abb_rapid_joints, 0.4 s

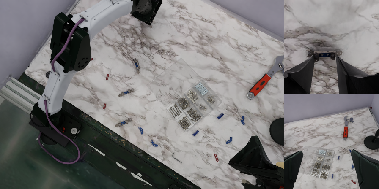R joints 34 45 72 -40 36 17, 238 -249 402, 98 -4 -17, -6 -98 -17, 87. L joints -10 143 125 -46 -4 -8, 556 222 39, 47 0 -88, 0 -100 0, 38. Camera 149 -12 770, 15 10 -98, 52 -85 -1
T_ROB_R: MoveAbsJ [34.2,45.2,72.5,-40.0,35.5,17.4], vmax, fine, tool0;
T_ROB_R: g_MoveTo 87.0;
T_ROB_L: MoveAbsJ [-10.0,142.7,125.3,-45.6,-4.3,-8.4], vmax, fine, tool0;
T_ROB_L: g_MoveTo 38.4;

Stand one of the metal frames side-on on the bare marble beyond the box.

T_ROB_L: MoveAbsJ [-9.9,142.3,124.8,-45.4,-3.6,-8.1], vmax, fine, tool0;
T_ROB_L: g_MoveTo 58.4;
